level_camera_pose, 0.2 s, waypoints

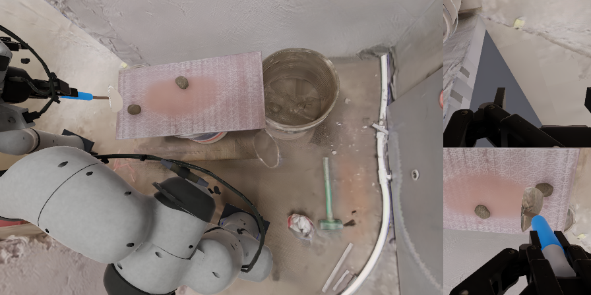R -516 504 242, 11 97 22, -99 12 -1, 23. L -914 652 532, 19 88 44, -92 1 39, 89. Camera 1168, -20 97 16, 98 20 0
R371626310511597522401512499023 L271663383519588544408501539089

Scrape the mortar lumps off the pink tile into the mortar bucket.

R362627310510597521401511498000
